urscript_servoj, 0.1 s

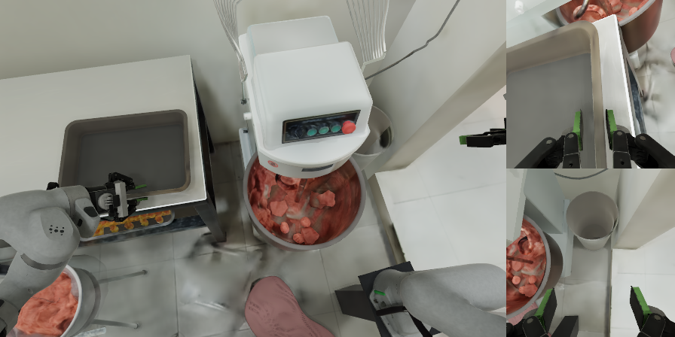R joints -7 -53 -28 -150 -9 128 -23, 351 -691 159, 51 1 -86, -2 -100 -2, 88. L joints -31 -19 14 -146 -51 145 127, 467 251 47, 24 -62 -74, -91 12 -40, 31. Camera 126 2 866, 37 -10 -92, -26 -97 0
servoj([-0.1155, -0.9258, -0.4846, -2.6181, -0.1644, 2.2284, -0.4082]) # right
rq_move(0) # right
servoj([-0.5408, -0.3318, 0.2436, -2.5499, -0.8851, 2.5220, 2.2168]) # left
rq_move(166) # left

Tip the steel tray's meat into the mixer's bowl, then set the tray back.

servoj([-0.4392, -0.5163, 0.2296, -2.5725, -0.6971, 2.3833, 2.0743]) # left
rq_move(74) # left
